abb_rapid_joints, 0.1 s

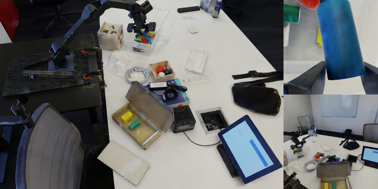R joints 20 147 124 -47 1 -43, 536 193 154, 32 10 -94, 85 -46 24, 30. Camera 243 -975 1045, 14 60 -79, 97 -22 1
MoveAbsJ [20.1,147.3,123.6,-46.7,0.7,-43.2], vmax, fine, tool0;
g_MoveTo 30.0;

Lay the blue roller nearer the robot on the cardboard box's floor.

MoveAbsJ [17.4,139.4,112.0,-44.3,0.5,-43.2], vmax, fine, tool0;
g_MoveTo 25.7;
